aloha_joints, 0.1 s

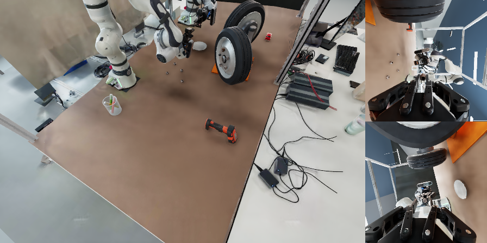R joints 26 1 3 -156 122 103 -58, 321 -98 255, 7 100 -1, -21 1 -98, 42. L joints -45 4 1 -151 -132 108 72, 285 22 263, 3 -100 1, 0 1 100, 21. Camera 853 -1130 863, -29 48 -83, 87 50 -2
[-0.792, 0.065, 0.016, -2.644, -2.303, 1.878, 1.253, 0.23, 0.461, 0.010, 0.048, -2.722, 2.123, 1.802, -1.016, 0.48]

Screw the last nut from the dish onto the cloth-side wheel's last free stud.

[-0.792, 0.065, 0.016, -2.644, -2.303, 1.878, 1.253, 0.00, 0.511, 0.038, 0.102, -2.673, 2.182, 1.826, -1.147, 0.48]
